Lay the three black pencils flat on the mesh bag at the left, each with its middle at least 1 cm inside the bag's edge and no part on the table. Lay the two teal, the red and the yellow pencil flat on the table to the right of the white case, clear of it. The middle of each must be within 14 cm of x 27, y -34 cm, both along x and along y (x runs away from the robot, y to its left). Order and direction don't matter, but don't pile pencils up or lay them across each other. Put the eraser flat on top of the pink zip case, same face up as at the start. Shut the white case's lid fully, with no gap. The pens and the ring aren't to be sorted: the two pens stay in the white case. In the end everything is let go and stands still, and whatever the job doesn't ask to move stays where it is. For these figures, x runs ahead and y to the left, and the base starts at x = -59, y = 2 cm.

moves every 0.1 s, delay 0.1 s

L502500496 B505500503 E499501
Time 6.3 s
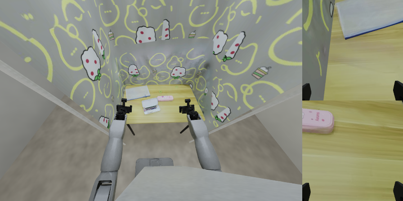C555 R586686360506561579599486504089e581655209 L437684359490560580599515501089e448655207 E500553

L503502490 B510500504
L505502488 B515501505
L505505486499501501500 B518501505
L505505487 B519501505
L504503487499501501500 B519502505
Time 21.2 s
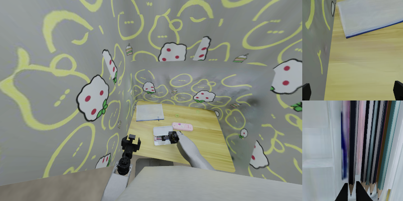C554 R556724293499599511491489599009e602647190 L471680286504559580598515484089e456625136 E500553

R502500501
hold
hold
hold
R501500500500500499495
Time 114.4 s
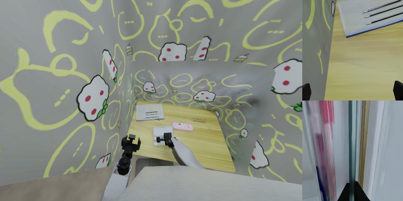C554 R545722295498594535493465594005e600646185 L471680286504559580598515484089e456625136 E500553

hold
R500499500
R501497500
R501492500
R501487499
R506483491
R511481483
R529486484498501500500
R543491490497502500500
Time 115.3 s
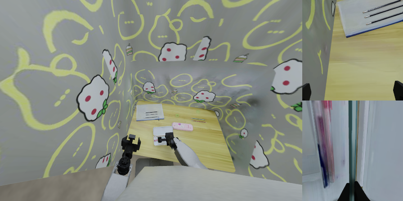C554 R550713292498594535494465594005e606644182 L471680286504559580598515484089e456625136 E500553

R556493502497502500500
R561494509498502499500
R561494511498503499500
R560494510497503500500
R559496509496502501500
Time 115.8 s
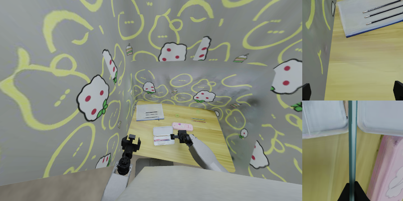C554 R580709298500595531500469595005e620638182 L471680286504559580598515484089e456625136 E500553

R560496510497502500500
R560497512497503499500
R558497513497503500500
R558497516497502500500
R559494521497502500500
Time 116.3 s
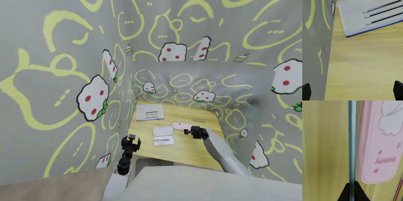C554 R611708306501596527506473596005e631634187 L471680286504559580598515484089e456625136 E500553

R559494524498503500500
R558494527498503500500
R556495527498502500500
R556494529498502500500
R557494529498503500500
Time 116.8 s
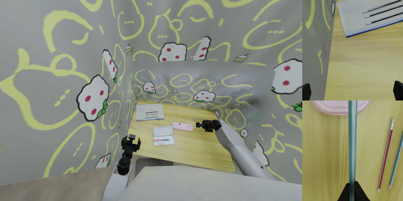C554 R639706319502597523510477597005e638631200 L471680286504559580598515484089e456625136 E500553

R558495530498503500500
R538514521
R518531512e489509522
R499539501
R485542494
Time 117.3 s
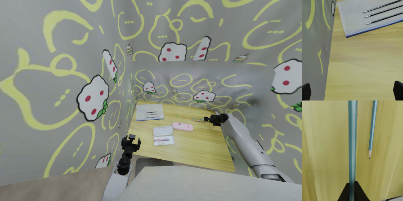C554 R659712329505598521513478597005e639631212 L471680286504559580598515484089e456625136 E500553

R487531495
R494520500
R497512502
R498508502
R497507500
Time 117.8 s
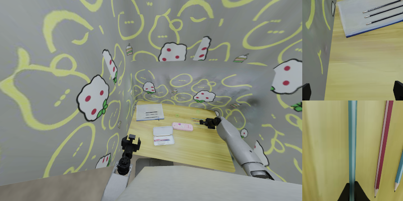C554 R655723327503598521513479597005e634634214 L471680286504559580598515484089e456625136 E500553

R497506499
R495505500
R495503500
R496502500
R497501500
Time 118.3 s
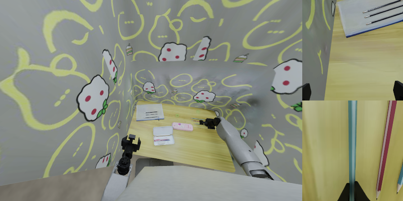C554 R655724327504598521513479597005e634634215 L471680286504559580598515484089e456625136 E500553

R497501500
R497501500
R498502500
R498501500
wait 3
R500500500500501500514
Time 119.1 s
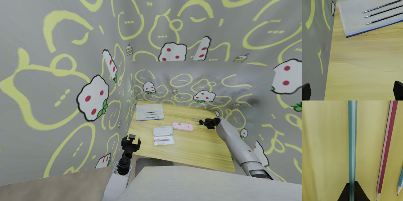C554 R655724327503598521513479597005e634634215 L471680286504559580598515484089e456625136 E500553

R500500500500501500507
hold
hold
hold
hold
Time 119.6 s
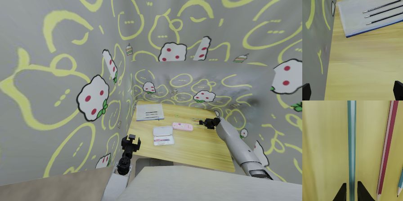C554 R654725327503598521513479597012e634634214 L471680286504559580598515484089e456625136 E500553

hold
R500491500
R500482500
R498467499
R498458497
R477466490501498499500
R455480483501496499500
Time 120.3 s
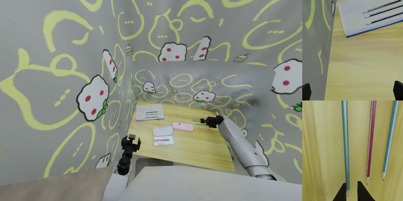C554 R652709327504597522514477596012e636633208 L471680286504559580598515484089e456625136 E500553

R437496475499495500500
R431506471499496501500
R434505474500496501500
R438502475500496501500
R439500477500497500500
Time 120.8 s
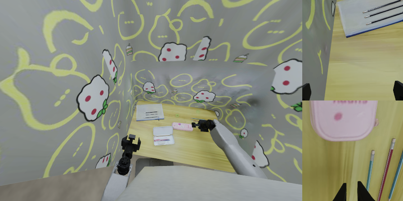C554 R620708314502597522506477597012e632635196 L471680286504559580598515484089e456625136 E500553

R438499479501497500500
R436500478501496501500
R437501476500496501500
R438501477500497501500
R438499479501497501500
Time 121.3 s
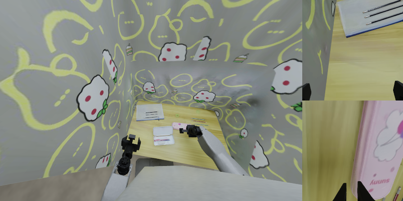C554 R592708305501597524501476597012e624638189 L471680286504559580598515484089e456625136 E500553

R438499479501496501500
R438499478500496501500
R446499481500498500500e473509491
R452498485501498500500e474508492
R460500488
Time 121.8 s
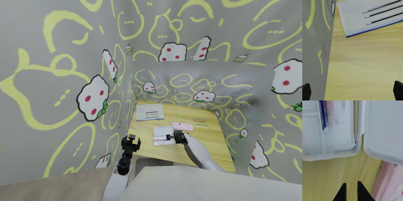C554 R560708293500597526495474596012e613642184 L471680286504559580598515484089e456625136 E500553

R467501489500498501500
R478505495
R486508500
R493510504
R495509506
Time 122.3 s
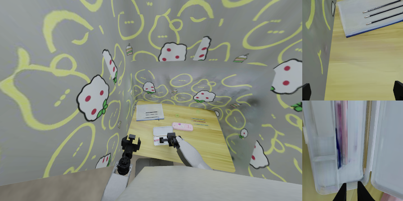C554 R550711290499597525493475596012e606644183 L471680286504559580598515484089e456625136 E500553

R497507505
R498506505
R499505503
R499504502
R498502501
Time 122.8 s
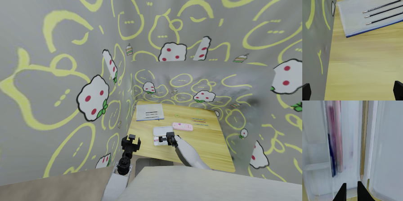C554 R549714292499597526494474596012e604645185 L471680286504559580598515484089e456625136 E500553

R498500501
hold
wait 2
R496508506
R493515511
R494512510
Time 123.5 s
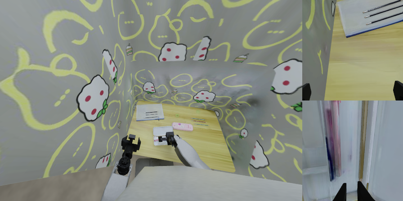C554 R548717294499597526493474596012e603646186 L471680286504559580598515484089e456625136 E500553

R495508508
R496508508
R497511506
R497511503
R497509502
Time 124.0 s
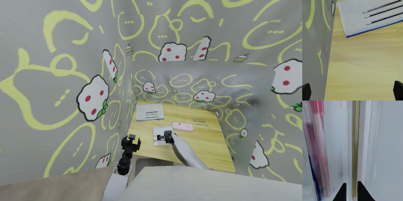C554 R546721297499596526493474596012e599648190 L471680286504559580598515484089e456625136 E500553

R498509501
R498507502
R500504502
R500504499
R499505497
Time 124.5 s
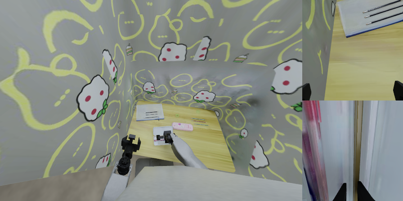C554 R545724298499597526493474596012e597648191 L471680286504559580598515484089e456625136 E500553

R500506496
R500504497
R500504496
R500504496
R500504496
R500504496
R501504496
R501503496
R500503497
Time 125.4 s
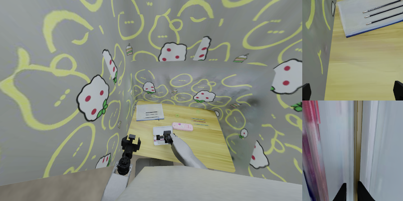C554 R545724298499596527493473596012e597648190 L471680286504559580598515484089e456625136 E500553

R500503497
R500503497
R500503497
R501503497
R500503497
R500503497
R500502497
R500503497
R502502496
R503502496
R504502494
R503502493
R502502491
R502502490
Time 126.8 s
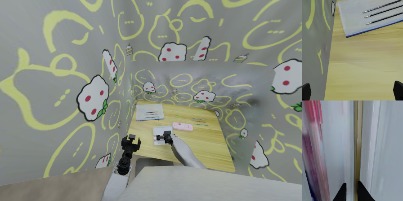C554 R545724298498596528493472596012e598648189 L471680286504559580598515484089e456625136 E500553

R503498491
R504494492
R506482491497499499500
R507470492498499499500
R509463495499500500500
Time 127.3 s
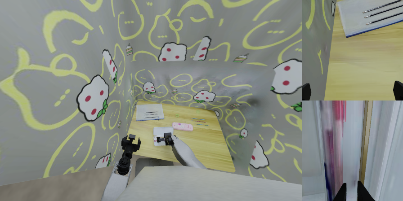C554 R546720291498597522492478597012e600647187 L471680286504559580598515484089e456625136 E500553

R510463495499501500500
R507479499
R504494504
R502502506
R500502508
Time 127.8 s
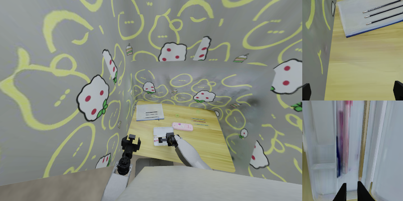C554 R549714289499598520492480598012e604645186 L471680286504559580598515484089e456625136 E500553

R499501509
R499501510
R499500509
R499498507
R499495506
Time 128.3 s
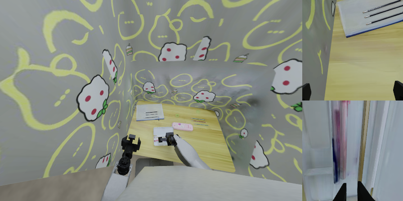C554 R548716291499598520493480598012e603646187 L471680286504559580598515484089e456625136 E500553

R499495505
R499495505
R499495505
R500496504
R500497503
R500498502
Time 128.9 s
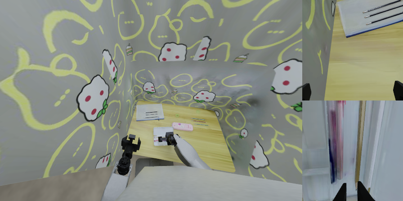C554 R548716291499598521493479598012e603646187 L471680286504559580598515484089e456625136 E500553

hold
hold
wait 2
R497507503498501500500
R495513506497502500500
R494513507497502500500
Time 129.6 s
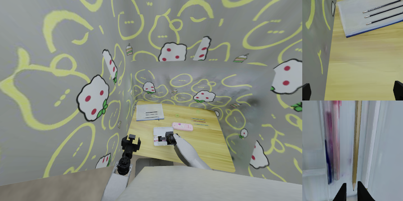C554 R548717293499598520493480598012e602646188 L471680286504559580598515484089e456625136 E500553

R494510505498502500500
R495510502
R496510501
R498507500
R499506500
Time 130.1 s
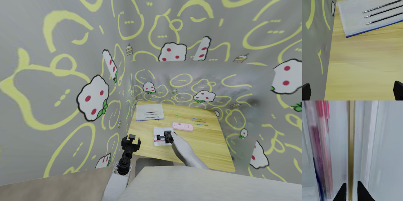C554 R546722295500598518496482598012e598648191 L471680286504559580598515484089e456625136 E500553

R499507500
R499509499
R498507499
R498506499
R498506500
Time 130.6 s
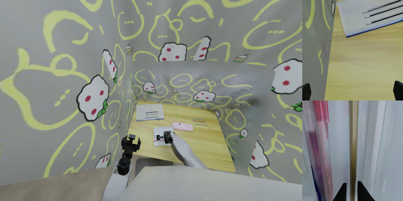C554 R545724295500598518496482598012e597648192 L471680286504559580598515484089e456625136 E500553

R499504499
R499502499
R500502498
R500502498
R500503498
R500502499
R500502499
R500502498
R500502499
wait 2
R500501499499500500495
R500501499499500500495
R501501499500500499495
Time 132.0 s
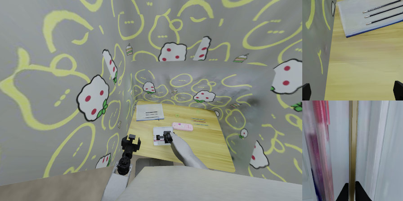C554 R545725295500598518496482598006e596649192 L471680286504559580598515484089e456625136 E500553

R501501499500500499495
hold
hold
R500501499500500500506
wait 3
R502498498
R503496498
R502493498
R501489499
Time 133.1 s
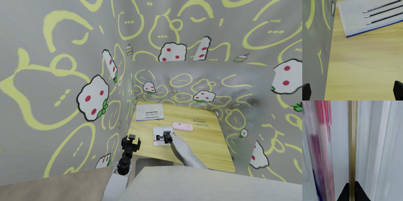C554 R545725294500598518495482598005e597648192 L471680286504559580598515484089e456625136 E500553

R502490502
R501492504
R500494504
R500494504
R501496503
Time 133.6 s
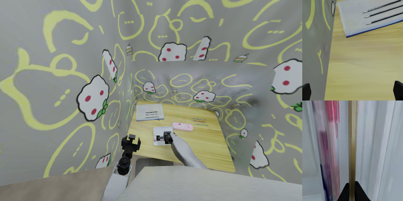C554 R545723294499598518495482598005e597648191 L471680286504559580598515484089e456625136 E500553

R501497502
hold
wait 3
R500499500
R500497500
R501492500
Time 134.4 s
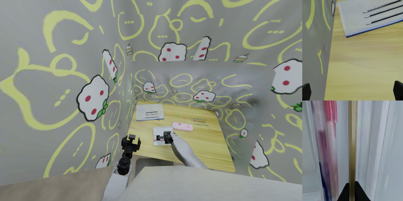C554 R545723294499598518495482598005e598648191 L471680286504559580598515484089e456625136 E500553

R501487500
R506482493
R510480485
R528486484499501500500
R543493487499502499500
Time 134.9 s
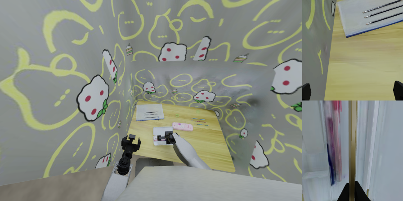C554 R549713291498598518496482598005e604646188 L471680286504559580598515484089e456625136 E500553

R559498497500502499500
R564501502501502499500
R565501504501503499500
R562501503
R561502503500502500500
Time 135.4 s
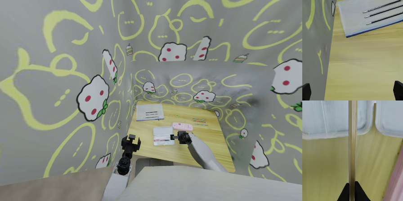C554 R577713293501598519501481598005e616640183 L471680286504559580598515484089e456625136 E500553

R563502504500503500500
R564503504500503499500
R563503504500502499500
R562504503500502500500
R563504504500503500500
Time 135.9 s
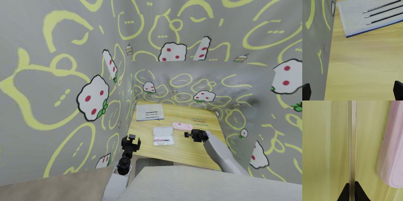C554 R612713297501598520507480598005e629634182 L471680286504559580598515484089e456625136 E500553

R564505504500503499500
R563505505501503499500
R556505504
R549505503500502500500
R536510503
